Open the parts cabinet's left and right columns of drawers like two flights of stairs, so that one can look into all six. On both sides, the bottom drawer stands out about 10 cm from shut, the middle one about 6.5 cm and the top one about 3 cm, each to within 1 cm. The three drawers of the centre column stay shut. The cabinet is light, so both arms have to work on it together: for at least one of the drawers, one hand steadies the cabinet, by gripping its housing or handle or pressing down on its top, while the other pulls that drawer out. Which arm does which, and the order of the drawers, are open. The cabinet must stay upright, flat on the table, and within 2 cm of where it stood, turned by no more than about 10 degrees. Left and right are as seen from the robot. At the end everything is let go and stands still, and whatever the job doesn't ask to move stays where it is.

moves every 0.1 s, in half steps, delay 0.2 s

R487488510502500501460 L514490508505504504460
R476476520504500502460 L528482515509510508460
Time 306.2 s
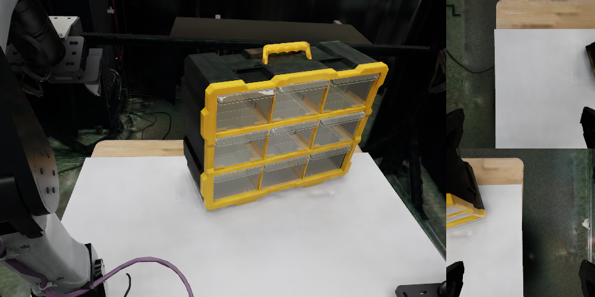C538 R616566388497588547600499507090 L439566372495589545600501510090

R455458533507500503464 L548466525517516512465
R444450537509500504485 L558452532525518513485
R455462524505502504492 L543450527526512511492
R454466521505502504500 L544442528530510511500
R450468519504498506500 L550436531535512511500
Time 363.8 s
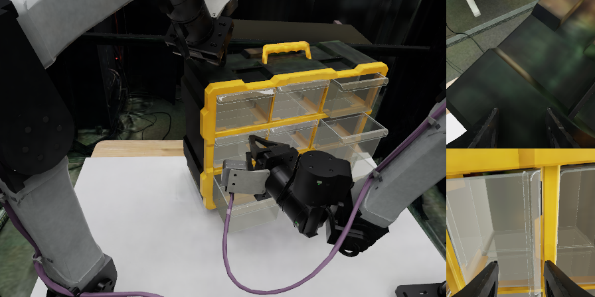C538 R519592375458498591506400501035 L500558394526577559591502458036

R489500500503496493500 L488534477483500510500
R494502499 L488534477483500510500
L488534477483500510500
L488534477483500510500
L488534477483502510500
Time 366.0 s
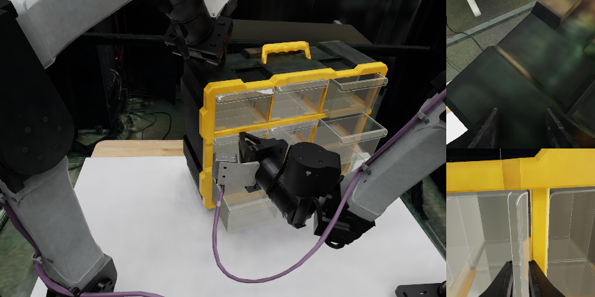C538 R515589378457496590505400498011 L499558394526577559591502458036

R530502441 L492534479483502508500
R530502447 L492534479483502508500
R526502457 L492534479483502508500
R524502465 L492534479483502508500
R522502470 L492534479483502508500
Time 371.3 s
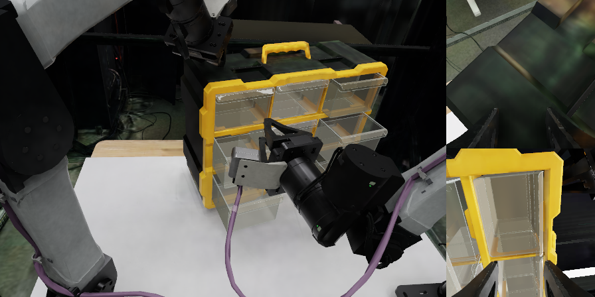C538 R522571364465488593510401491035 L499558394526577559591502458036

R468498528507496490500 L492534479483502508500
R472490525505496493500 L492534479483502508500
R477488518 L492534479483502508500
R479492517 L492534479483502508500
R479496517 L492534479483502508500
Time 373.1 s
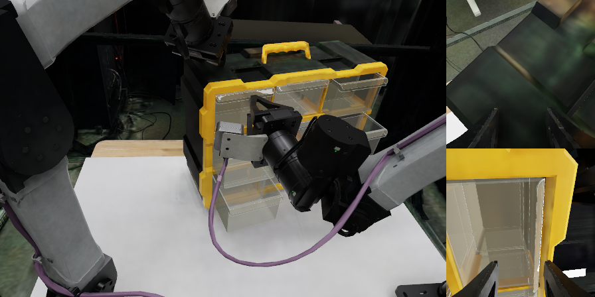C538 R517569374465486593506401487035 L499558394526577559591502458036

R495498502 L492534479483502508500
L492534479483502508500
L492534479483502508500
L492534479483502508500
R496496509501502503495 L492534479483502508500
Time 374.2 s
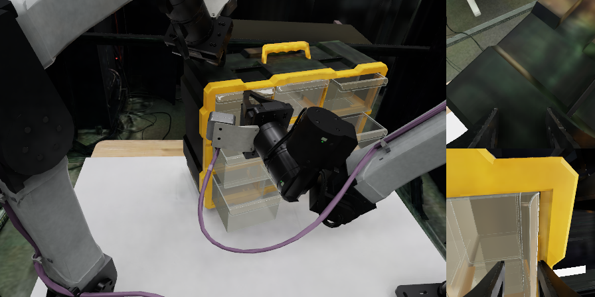C538 R515567378467484593508401486024 L499558394526577559591502458036

R502496501502502501492 L492534479483502508500
R503500499500500500493 L492534479483502508500
R503502499501500498494 L492534479483502508500
R503504497499500497495 L492534479483502508500
R504504495499500497495 L492534479483502508500
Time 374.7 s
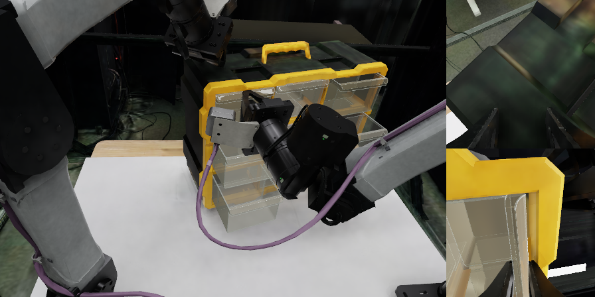C538 R515565378467483593510402486011 L499558394526577559591502458036

R509504484499500497495 L492534479483502508500
R513504475499500497506 L492534479483502508500
R518504473 L492534479483502508500
R518506473 L492534479483502508500
R518506473 L492534479483502508500
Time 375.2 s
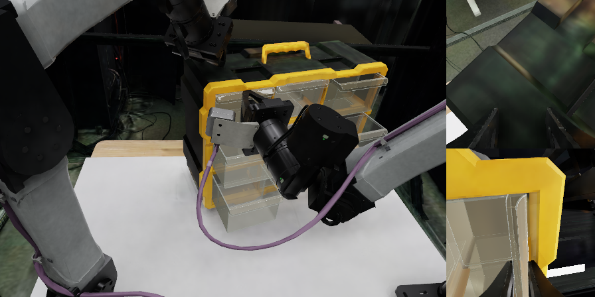C538 R515565378467483593509402485011 L499558394526577559591502458036

R518506475 L492532479483502508500
R519506471 L492534479483502508500
R519506471 L492532479483502508500
R519506471 L492534479483502508500
R517506477 L492534479483502508500
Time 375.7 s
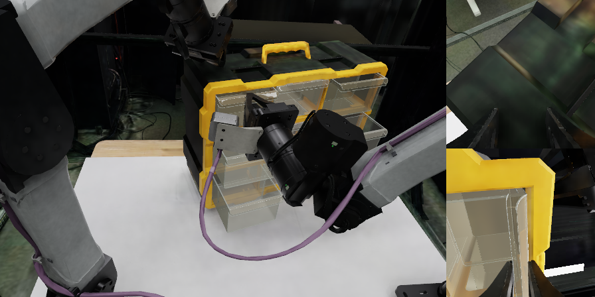C538 R516565374467483593509402485011 L499558394526577559591502458036

R514504482 L492534479483502508500
R513504486 L492534479483502508500
R513504486 L492534479483502508500
R513506486 L492534479483502508500
R513504486 L492534479483502508500
R514504489 L492534479483502508500
R512506488 L492534479483502508500
R512506488 L492534479483502508500
R512504488 L492534479483502508500
R512504488 L492534479483502508500
R512506488 L492534479483502508500
R512506488 L492534479483502508500
R512506488 L492534479483502508500
R512504488 L492534479483502508500
R512504488 L492534479483502508500
R513504490 L492534479483502508500
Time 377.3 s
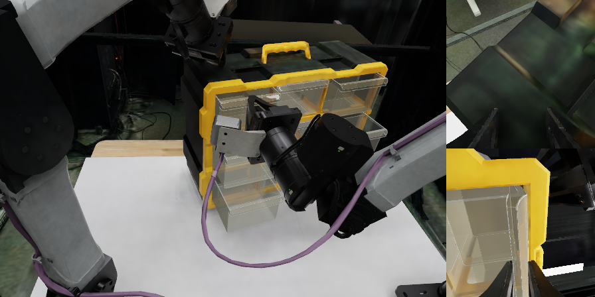C538 R517565372467483593509402485011 L499558394526577559591502458036

R511504494 L492534479483502508500
R510504493 L492534479483502508500
R511504494 L492534479483502508500
R511504494 L492534479483502508500
R511504494 L492534479483502508500
R511504496 L492534479483502508500
R511504496 L492534479483502508500
R508504497 L492534479483502508500
R507504499 L492534479483502508500
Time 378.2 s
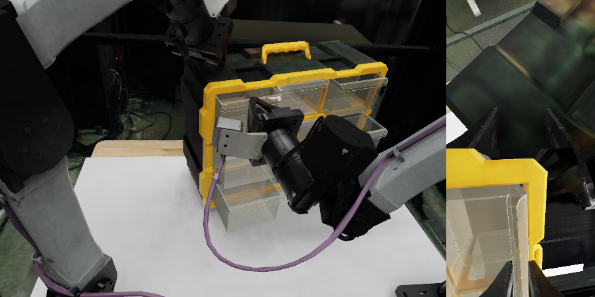C538 R517565371467483593509401485011 L499558394526577559591502458036

R509504500 L492532479483502508500
R507504499498502499525 L492534479483502508500
R507502499498502499525 L492534479483502508500
R508500497500502500516 L492534479483502508500
R506496496 L492534479483502508500
R511496485 L490516478483502508500
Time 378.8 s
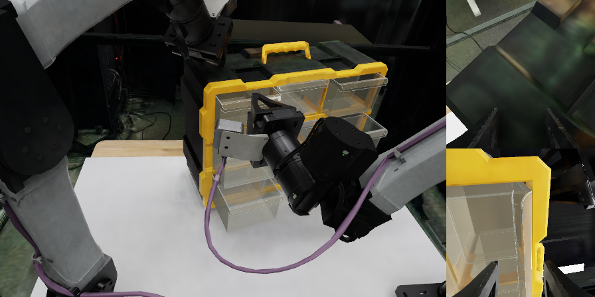C538 R517566371467484593509401486034 L499558394526577559591502458036

R516494474 L490500478483502508500
R521490461 L489472475486502507500
R527482459 L492450479494502504500
R525476472500504504500 L495444487
R527470475500504504500 L497430492513502495500
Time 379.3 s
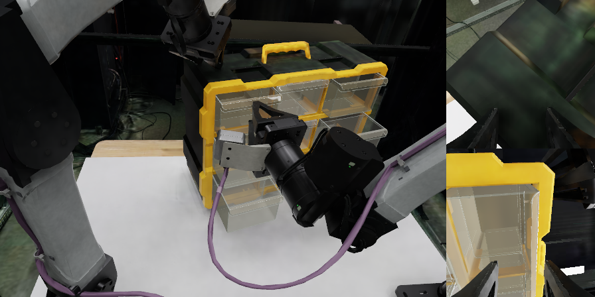C538 R518568366465485593507401486035 L498558391523582553591502458036

R526468476500504504500 L500430496517502492500
R525470472 L502432501519502491500
R523474477 L503430503522502490500
R521478483 L504434506522502490500
R521476483 L502426501525502487500
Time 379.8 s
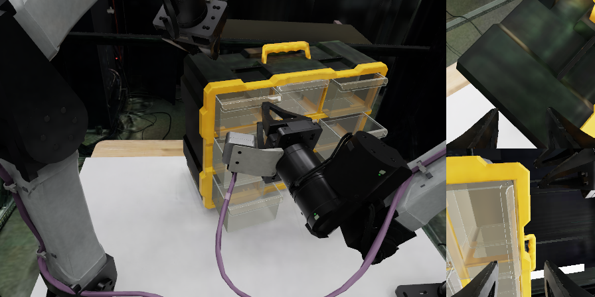C538 R520564360465484592509401487035 L496552387522583551591502458036

R520470478 L501416498531502485500
R518472484 L501420498528502486500
R517478492 L504426502528502486500
R513484499 L506436507525502489500
R509488500 L507446510522502490500
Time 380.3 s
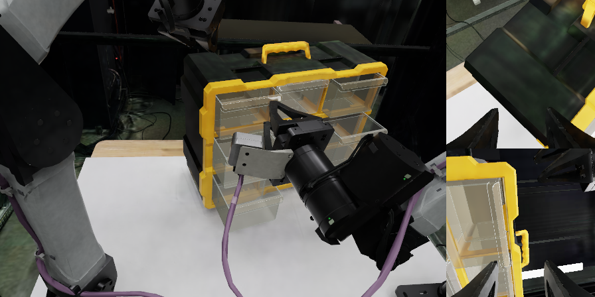C538 R522561356465484593509401487035 L495548385523581554591502458036

R509488500 L508448512522502490500
R506488501 L508448512522502490500
R506488501 L508448512522502490500
R506488501 L508448512522502490500
R506488501 L508448512522502490500
R506488501 L508450512519502491500
R506490501 L507458510517500492500
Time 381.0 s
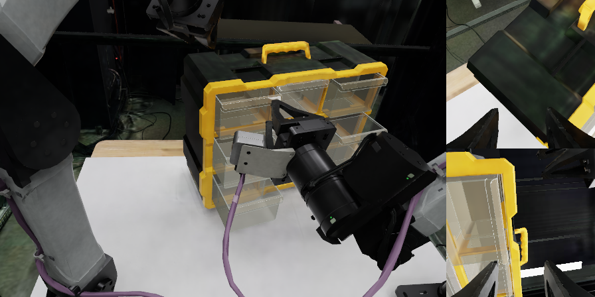C538 R523561356467484593509401487035 L495546385524580555591502458036

R504492500 L506476507511500494500
L504492506
L504496506
L504502506
L504506506
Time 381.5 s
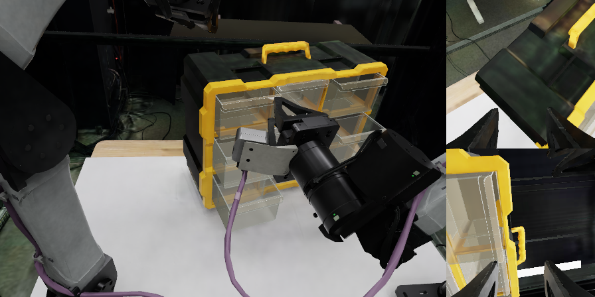C538 R524560356467484593509401486035 L495540386527574562591502458036

L502506505
L504506506
L505506504
L503506503
L502506505
